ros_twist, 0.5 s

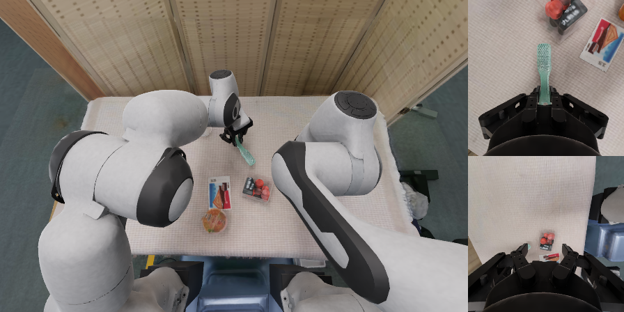R 362 -171 259, 1 9 -100, -100 8 0, 76. L 560 1 60, -20 -15 -97, -56 83 -2, 20. Camera 132 -14 878, 40 3 -92, 3 -100 -2

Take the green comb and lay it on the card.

right_twist: {linear: {x: 0.107, y: 0.182, z: -0.116}, angular: {x: 0.19, y: -0.04, z: -0.21}}
right_gripper: {position: 0.066}
left_twist: {linear: {x: -0.068, y: 0.105, z: 0.094}, angular: {x: 0.00, y: 0.00, z: 1.04}}
left_gripper: {position: 0.000}
